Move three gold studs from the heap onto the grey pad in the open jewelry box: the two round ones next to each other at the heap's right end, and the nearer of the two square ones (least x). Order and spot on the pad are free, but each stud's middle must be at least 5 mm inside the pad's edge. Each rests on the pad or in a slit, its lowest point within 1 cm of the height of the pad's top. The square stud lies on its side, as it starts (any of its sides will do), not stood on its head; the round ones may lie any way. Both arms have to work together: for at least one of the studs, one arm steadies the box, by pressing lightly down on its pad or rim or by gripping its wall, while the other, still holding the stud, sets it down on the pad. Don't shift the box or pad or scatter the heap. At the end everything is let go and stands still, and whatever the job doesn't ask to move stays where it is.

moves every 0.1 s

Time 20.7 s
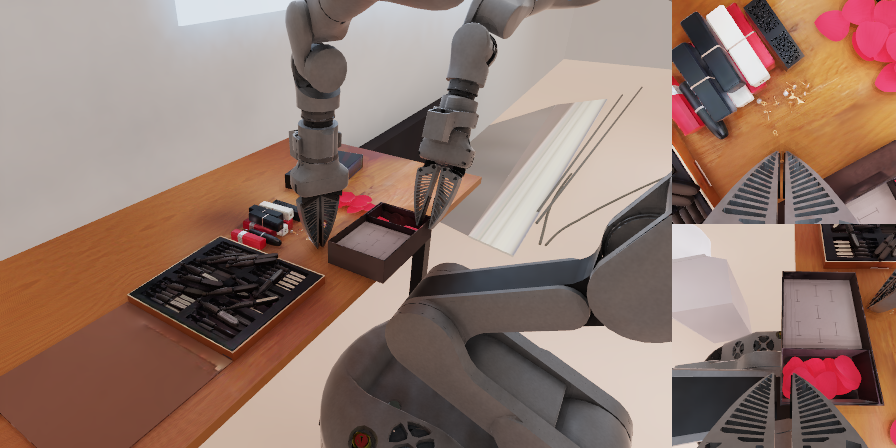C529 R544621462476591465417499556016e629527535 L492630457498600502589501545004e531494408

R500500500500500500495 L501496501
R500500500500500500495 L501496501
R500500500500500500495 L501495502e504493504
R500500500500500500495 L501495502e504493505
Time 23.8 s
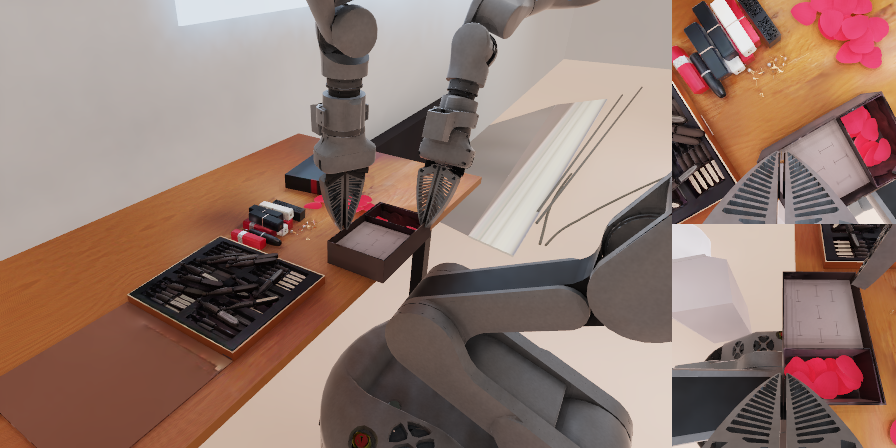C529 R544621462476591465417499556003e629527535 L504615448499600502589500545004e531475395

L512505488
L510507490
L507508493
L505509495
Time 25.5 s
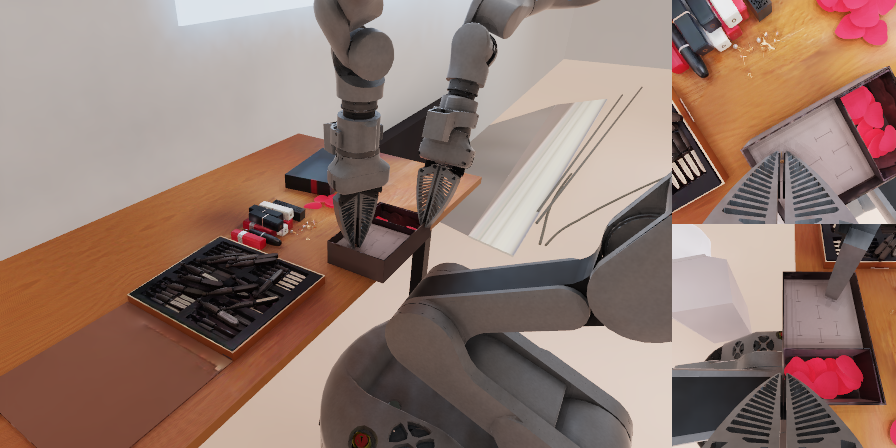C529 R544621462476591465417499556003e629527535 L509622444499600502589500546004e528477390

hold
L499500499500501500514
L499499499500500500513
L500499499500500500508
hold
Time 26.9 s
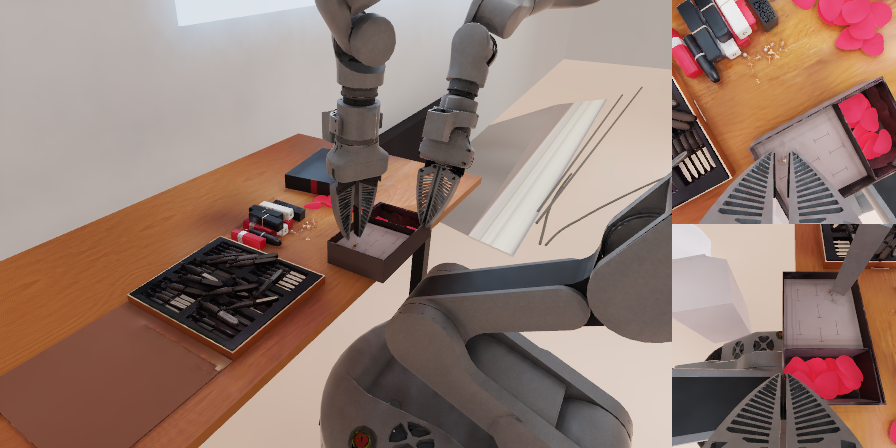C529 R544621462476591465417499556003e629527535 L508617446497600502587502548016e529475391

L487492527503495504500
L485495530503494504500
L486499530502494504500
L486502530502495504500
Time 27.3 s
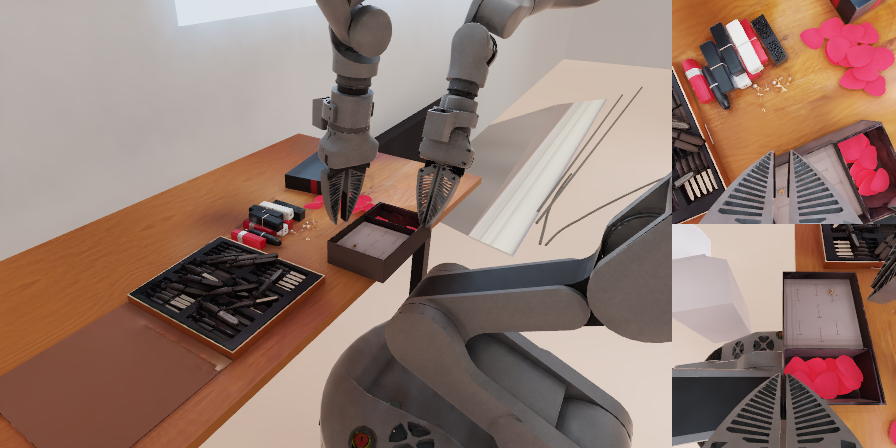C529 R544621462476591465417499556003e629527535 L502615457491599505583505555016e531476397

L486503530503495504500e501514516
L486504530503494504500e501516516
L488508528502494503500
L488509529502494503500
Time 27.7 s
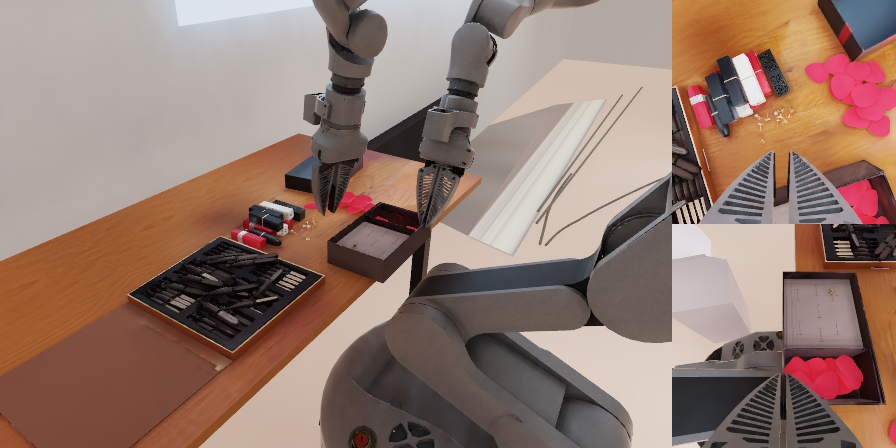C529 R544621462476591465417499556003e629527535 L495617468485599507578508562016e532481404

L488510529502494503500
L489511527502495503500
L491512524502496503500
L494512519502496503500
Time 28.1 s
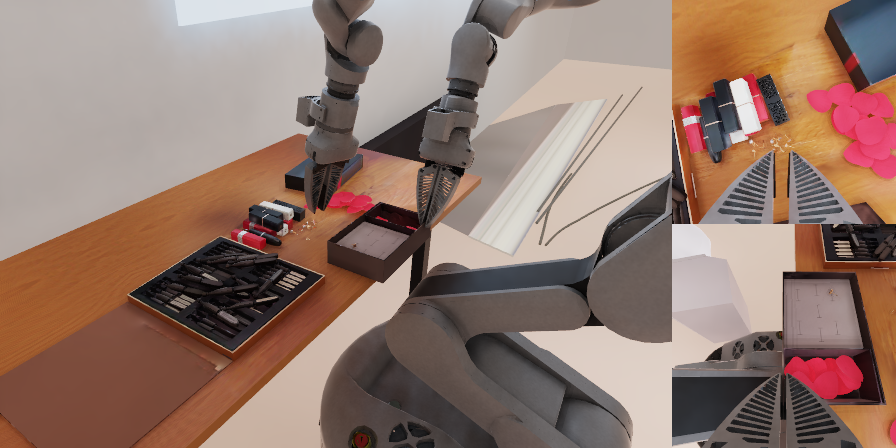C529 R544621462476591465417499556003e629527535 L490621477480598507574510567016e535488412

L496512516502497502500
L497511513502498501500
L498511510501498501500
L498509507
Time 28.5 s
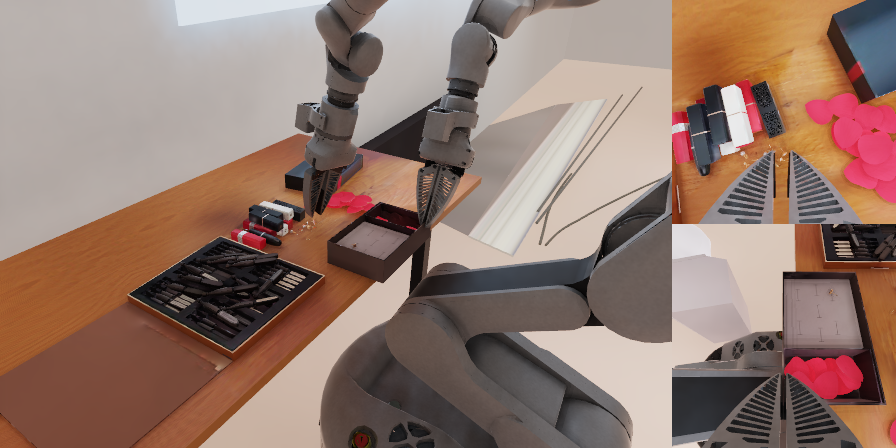C529 R544621462476591465417499556003e629527535 L489625481478597508571511569016e537492416

L499508505e498510500
L500505503e497506497
L500505497
L498501498
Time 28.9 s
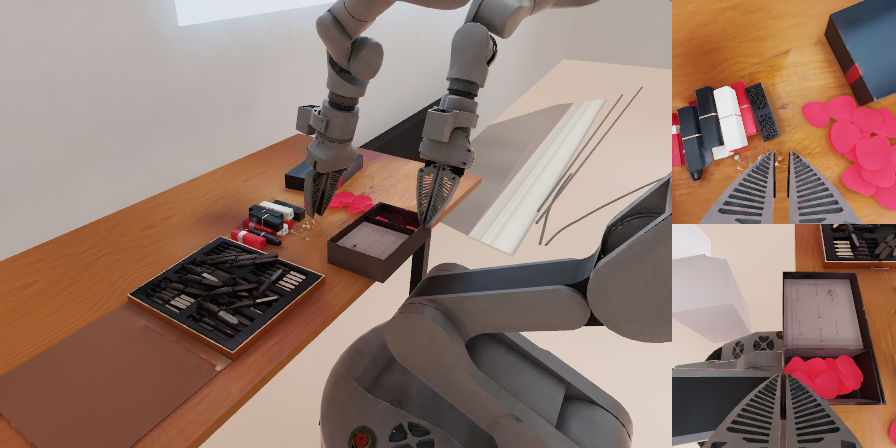C529 R544621462476591465417499556003e629527535 L489627482478597508571510570016e536495416

L498501499
hold
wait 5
L500499501
L499499501501499500500
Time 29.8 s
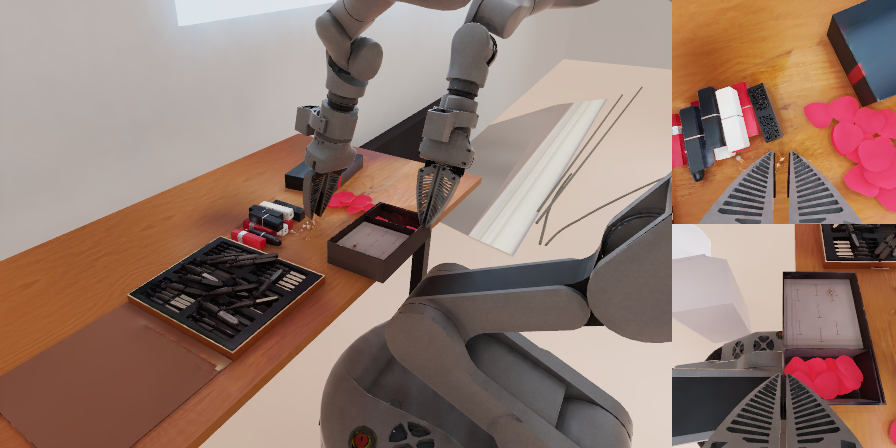C529 R544621462476591465417499556003e629527535 L489627482478597508571511570016e536495416

L499501501
L499503502
L499503502
L498503502
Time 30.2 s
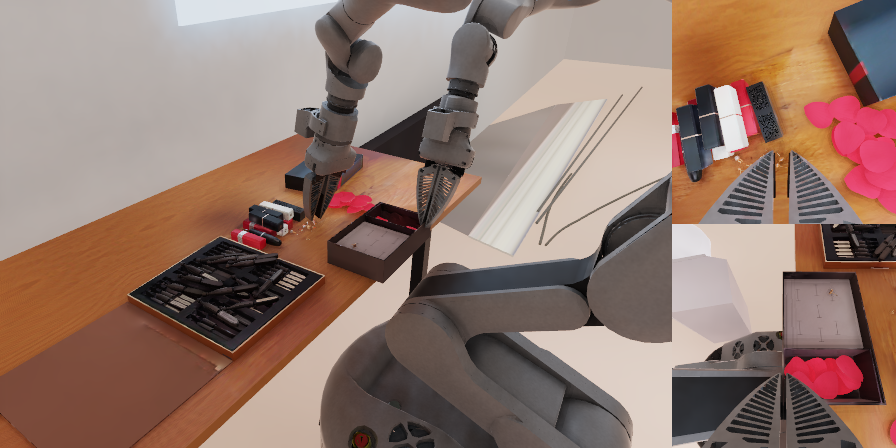C529 R544621462476591465417499556003e629527535 L489628482478597508571510570016e536496416

L498503502
L498503501
L499503501
L499503501
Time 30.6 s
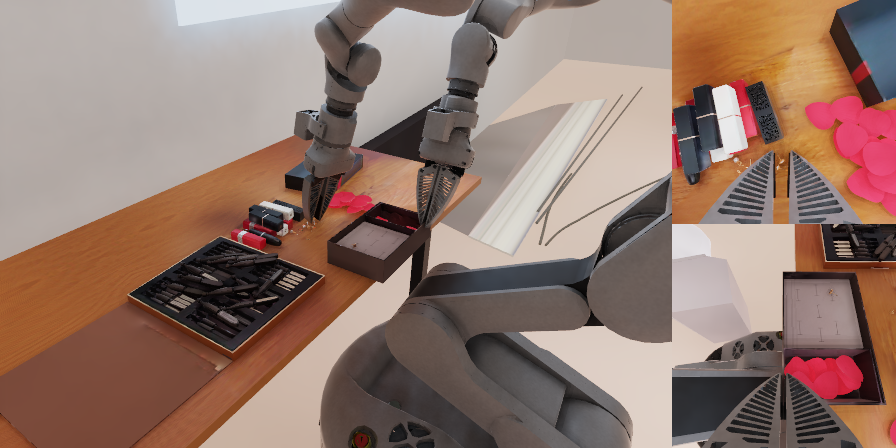C529 R544621462476591465417499556003e629527535 L488629482478597509571510570016e537497417

L499502502
L498502502
L499501501
hold
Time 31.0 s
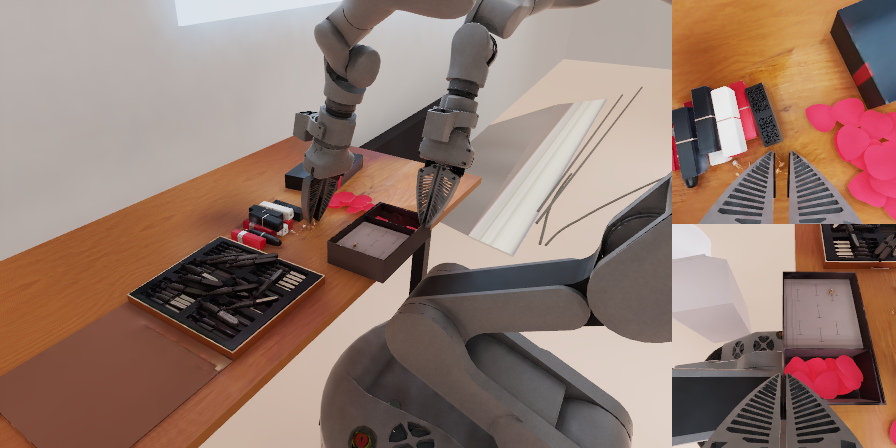C529 R544621462476591465417499556003e629527535 L488630482477597509570510570016e537497417

hold
hold
hold
L500499500
L500499499
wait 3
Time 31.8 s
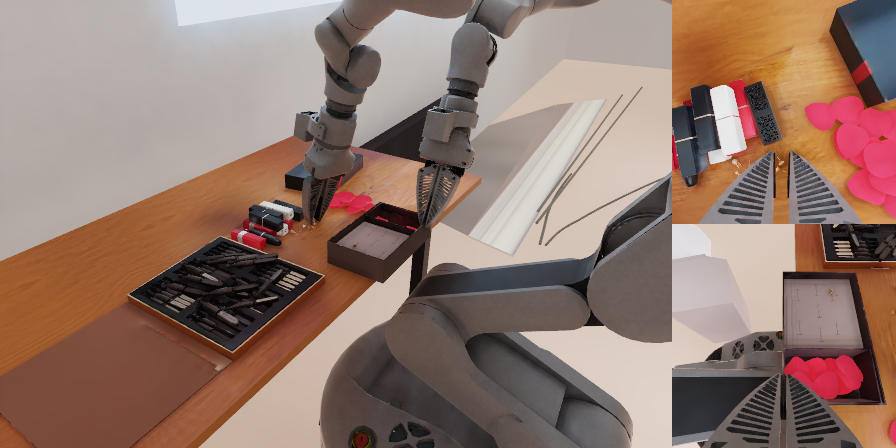C529 R544621462476591465417499556003e629527535 L488630482478597509571510570016e537497417

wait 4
L500501500500500500495
L500501500500500500495
L500501500500500500495
L500501500500500500495
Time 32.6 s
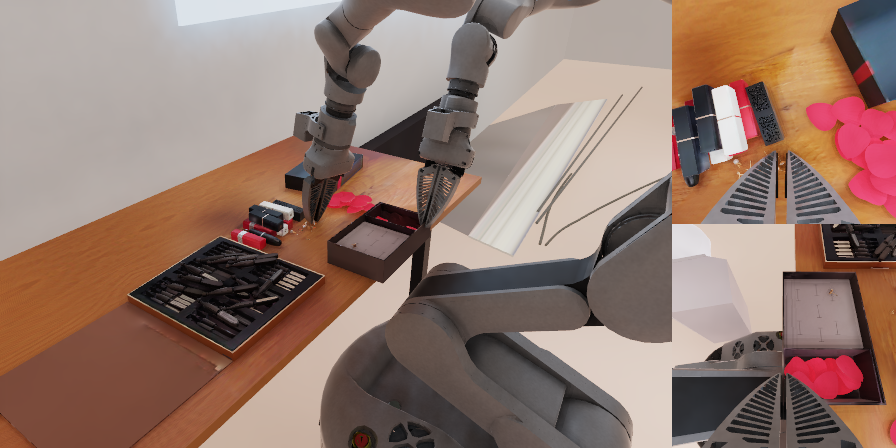C529 R544621462476591465417499556003e629527535 L488630482477597509571510570008e537497417

L500501500500500500495
L500501500500500500495
L500501500500500500495
L501498500500500500495
L501495500500500500508
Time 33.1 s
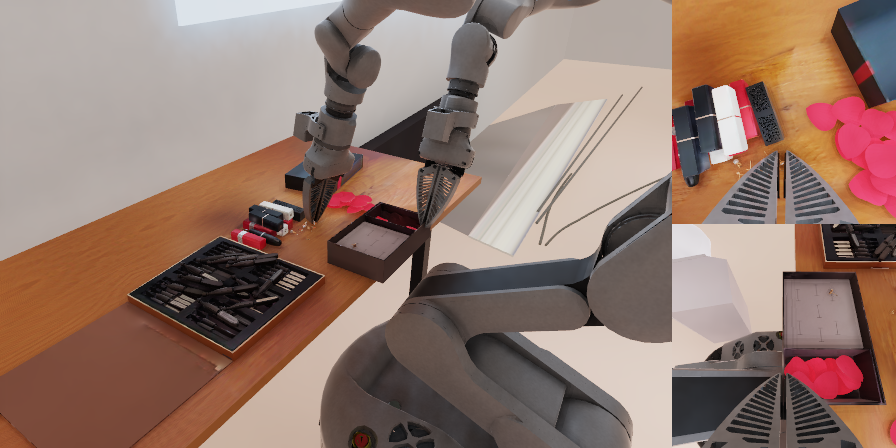C529 R544621462476591465417499556003e629527535 L488629482477597509571510570006e537497417

L502491499
L503488500
L502491501
L501495503
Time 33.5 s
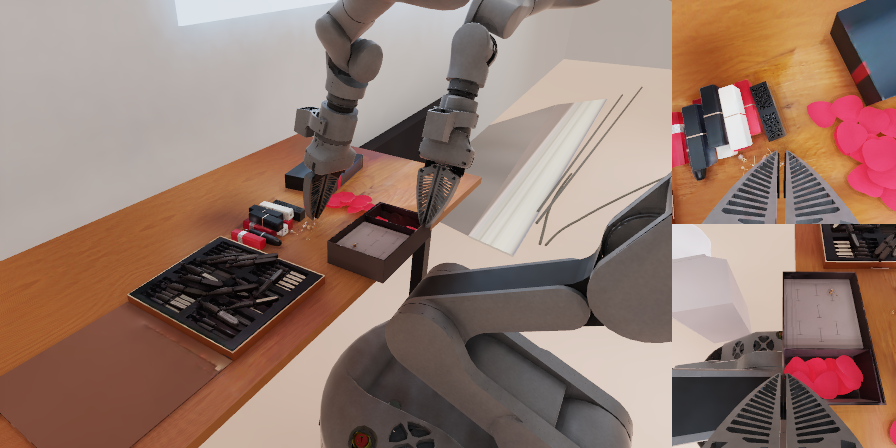C529 R544621462476591465417499556003e629527535 L488627481477597508571511570006e536495415

L502497503
L502498502
L502498503
L501498503
L501498502
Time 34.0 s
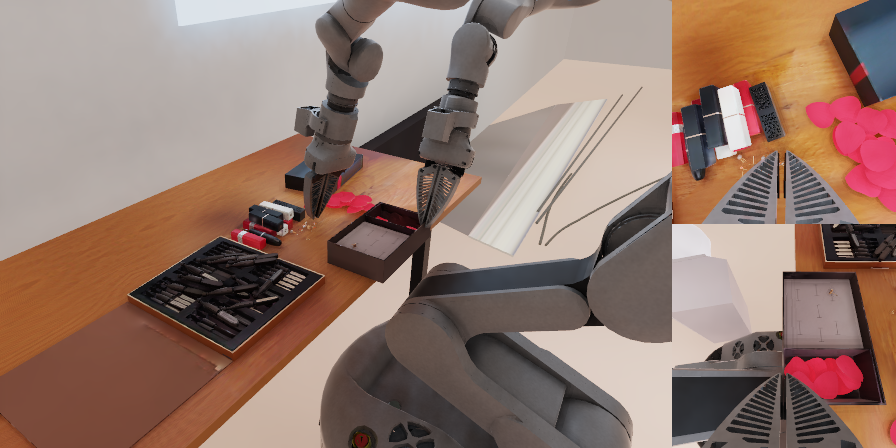C529 R544621462476591465417499556003e629527535 L489627481477597509570510570006e536494415

hold
hold
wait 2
L501496498
L502492497
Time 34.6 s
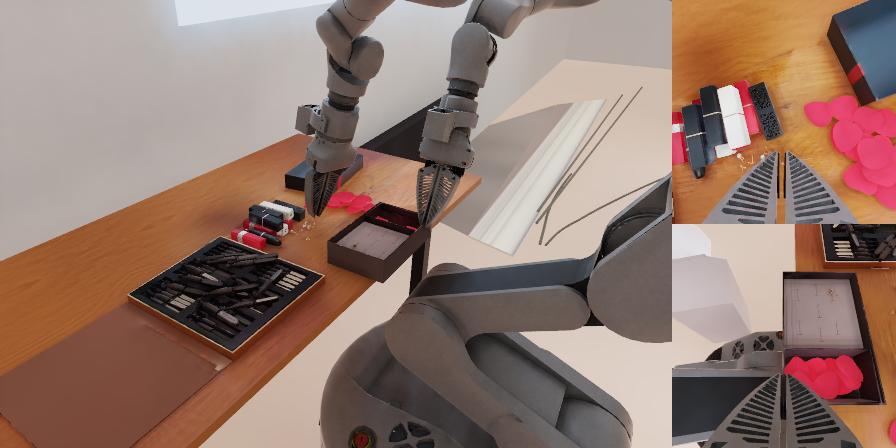C529 R544621462476591465417499556003e629527535 L489626481478597508571510570006e535493414

L504488493
L505487491
L507487487
L508487485
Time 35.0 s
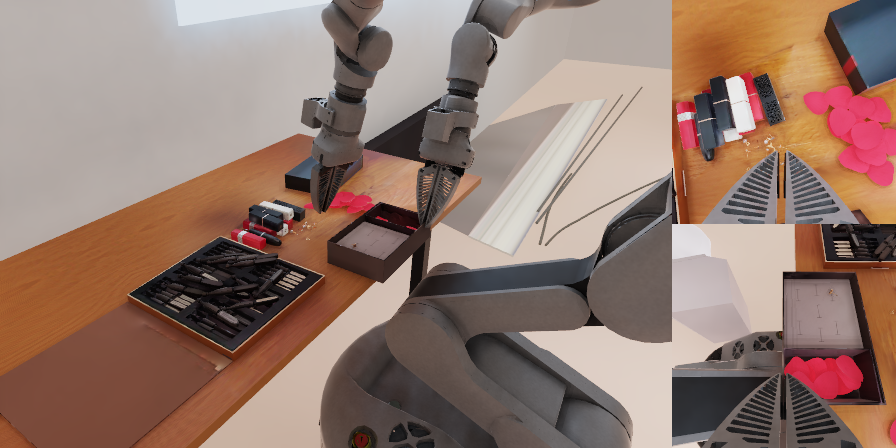C529 R544621462476591465417499556003e629527535 L493621477478597509571510570006e533487408

L509488483
L509490481
L511492479
L511492478
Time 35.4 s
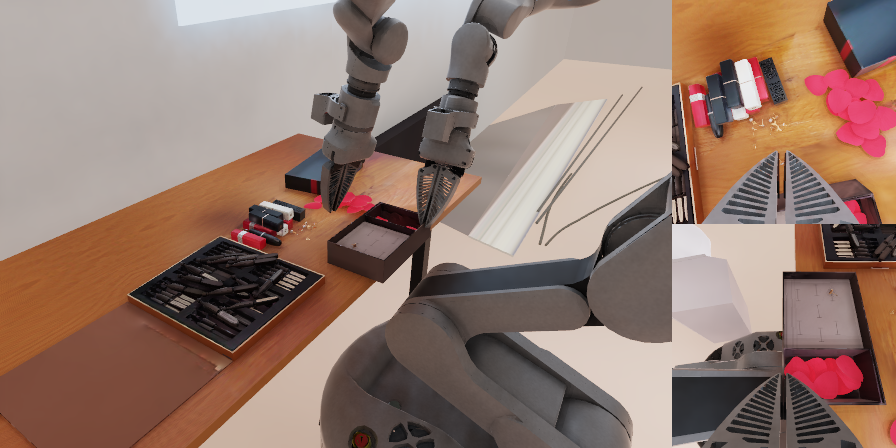C529 R544621462476591465417499556003e629527535 L499617470478597509571510570006e530481399

L512493476
L513494475
L515496475
L515497475
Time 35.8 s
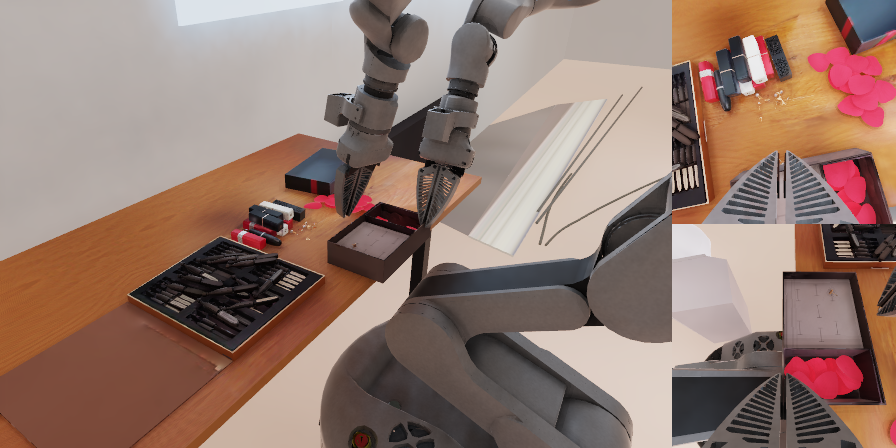C529 R544621462476591465417499556003e629527535 L506615461478597509571510570006e529477390

L514499475
L512501477e502488486
L510504481e503488494
L507502488
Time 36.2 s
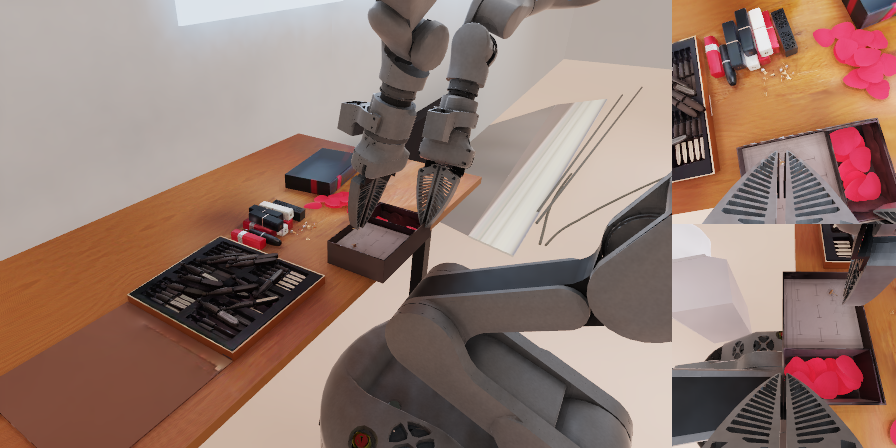C529 R544621462476591465417499556003e629527535 L511616452478597508571510570006e529473385

L505505492
L503509493
L501510495e502499507
L501510496e503498510
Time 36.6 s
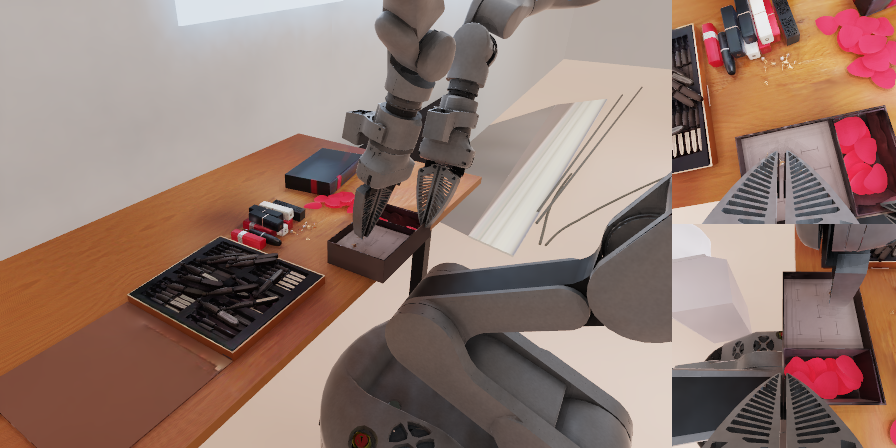C529 R544621462476591465417499556003e629527535 L513619449478597508570510570006e529473385

L499505501
L500506500
L500506499
L499506498
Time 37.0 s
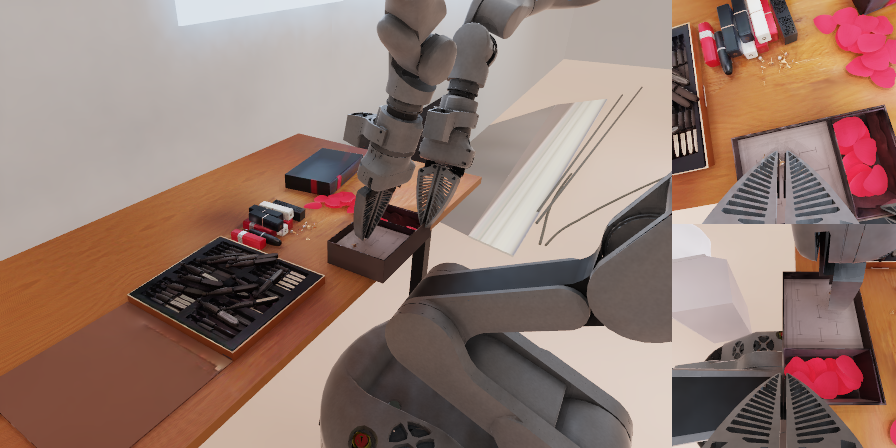C529 R544621462476591465417499556003e629527535 L513621450478597509571510570006e529473386

L498505498e502498507
L498503499e503498507
L497500501
L498501500
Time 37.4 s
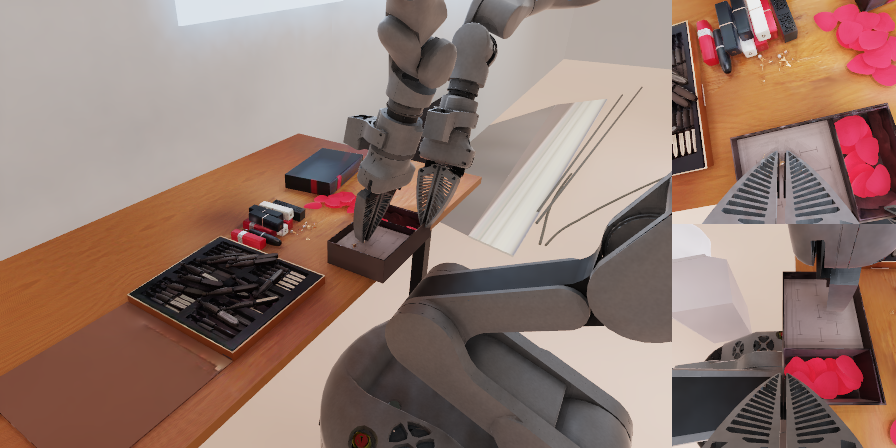C529 R544621462476591465417499556003e629527535 L513621449477597509571510570006e530473388

L498501500
hold
hold
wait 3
L500500499499500500514
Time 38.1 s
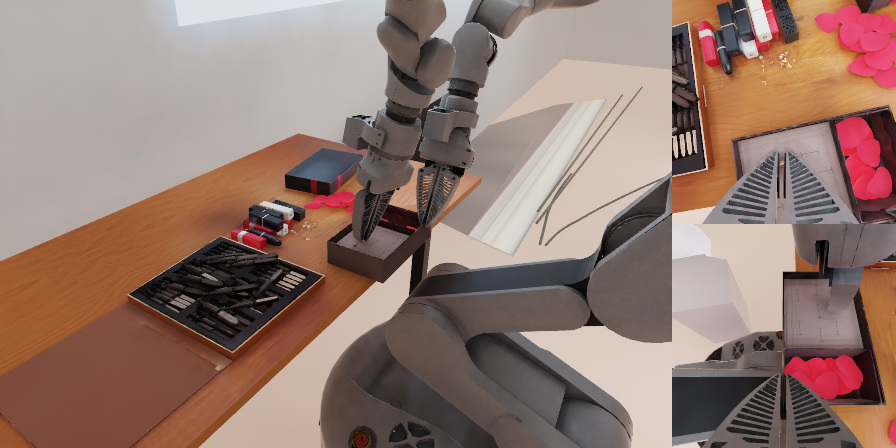C529 R544621462476591465417499556003e629527535 L513622449477597509570510570008e530473388

L500499499499500500508
hold
hold
hold
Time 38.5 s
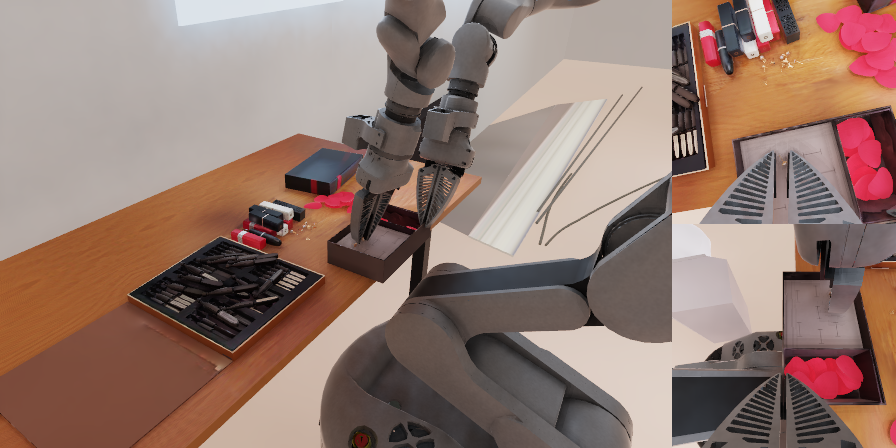C529 R544621462476591465417499556003e629527535 L512622449477597508570511570014e530473388

L501499500
L502494500
L502490500
L500485503500508500500
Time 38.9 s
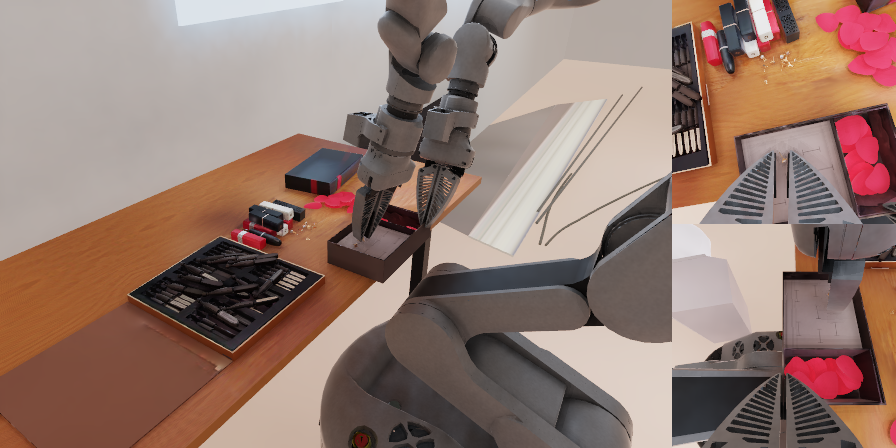C529 R544621462476591465417499556003e629527535 L514619449478597508572511569014e530471388

L497482505499515500500
L492484508498518501500e508486504
L490487509498519501500
L491491509497519501500
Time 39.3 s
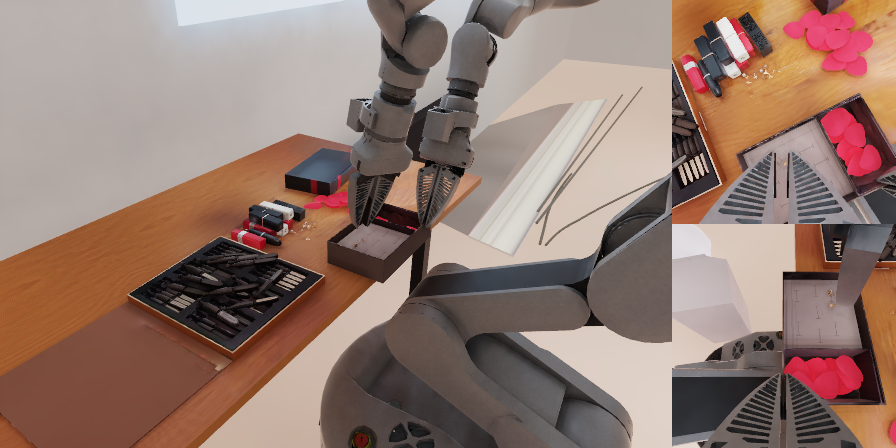C529 R544621462476591465417499556003e629527535 L512614451481598510587512548014e533467389

L491493509497518501500
L491495510498519501500
L491496510498519500500
L492497510497518500500
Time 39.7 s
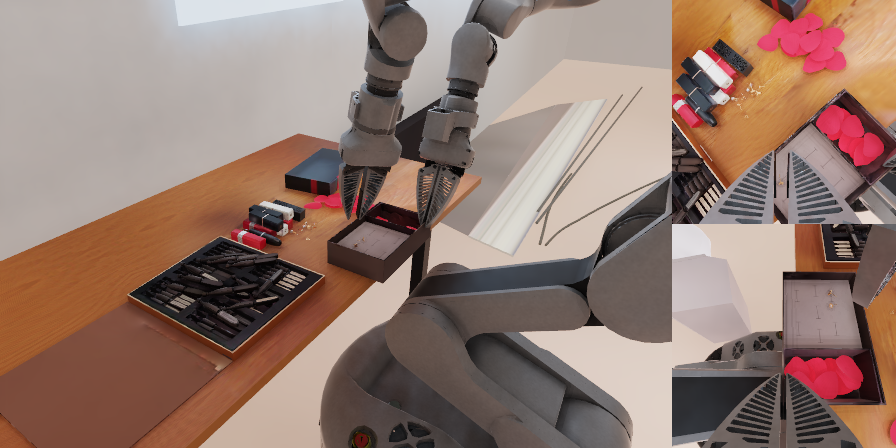C529 R544621462476591465417499556003e629527535 L508612455484598512597513522014e534466392

L492499509497518501500
L493500509497518500500e498506505
L493500510497518500500e498507505
L493503507497518500500
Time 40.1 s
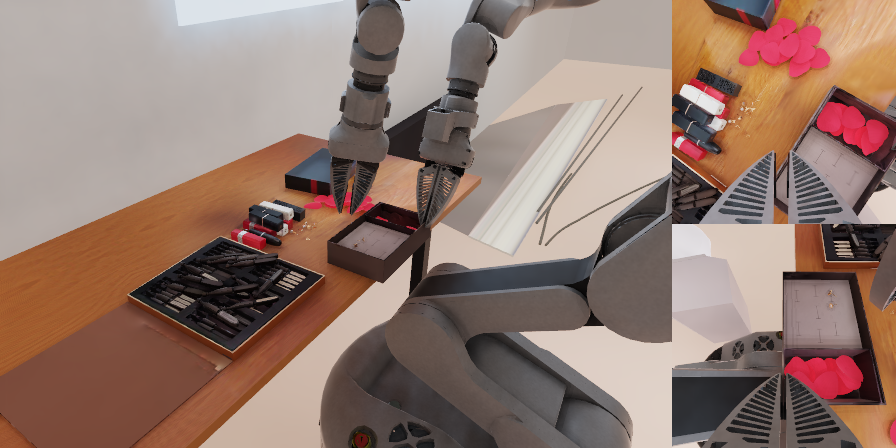C529 R544621462476591465417499556003e629527535 L505612459486598512599514495014e534468395

L493502509497518500500
L493502511498518500500
L492503511498519500500
L493503511498519499500
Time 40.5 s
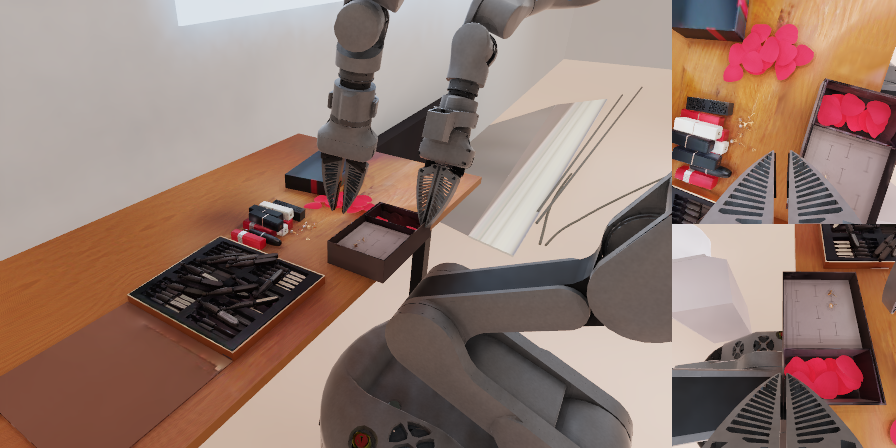C529 R544621462476591465417499556003e629527535 L502613463490599511594513468014e536469400

L494503512498519500500
L494503512498519500500
L494504512498519500500
L493504512498519500500
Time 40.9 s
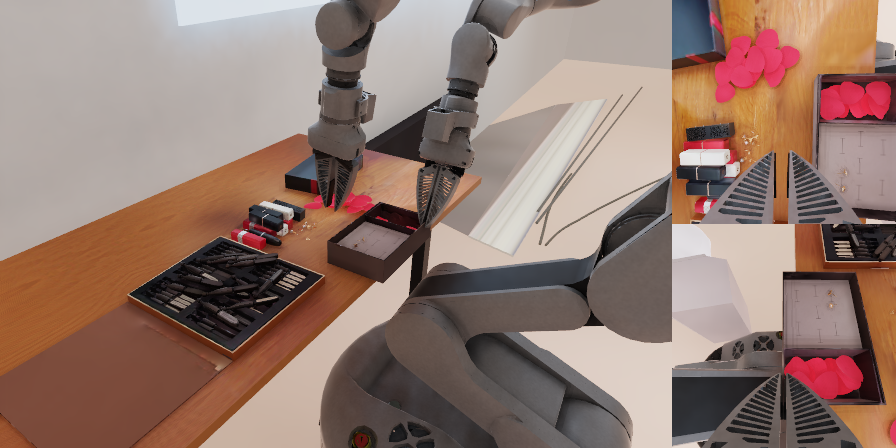C529 R544621462476591465417499556003e629527535 L499614467493599510582512444014e537471405

L494505511498519500500
L494506511498519500500
L494506510497519499500
L494507510497519499500
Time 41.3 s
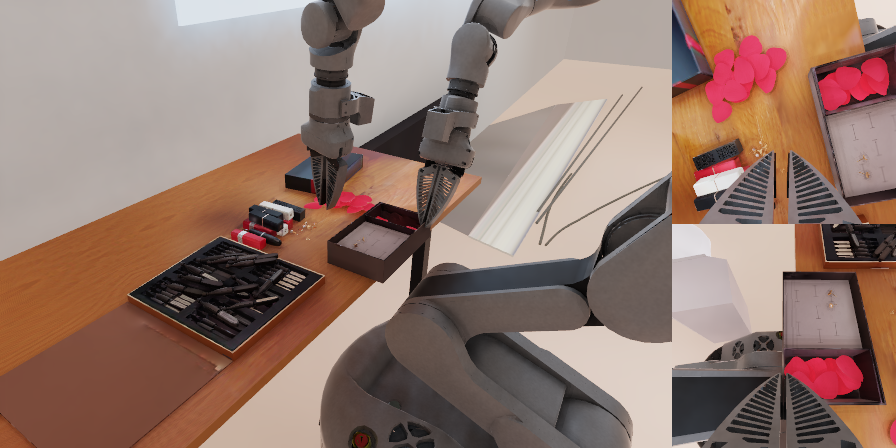C529 R544621462476591465417499556003e629527535 L495615471496600508564509424014e538476410

L494509511497519500500e498521510
L493512512497519500500e498528512
L493515514498518499500
L496512509499512499500
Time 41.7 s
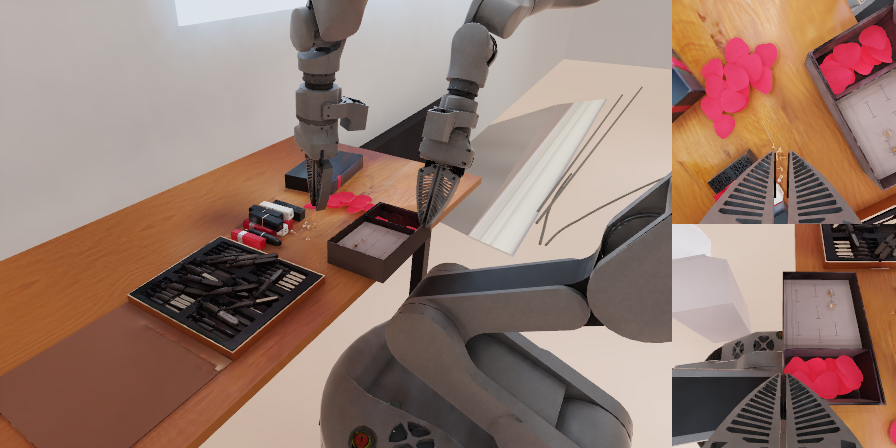C529 R544621462476591465417499556003e629527535 L491619476497600506544506411014e537486415

L499512507499506499500
L497512507499503500500
L498512506
L499510504500503500500
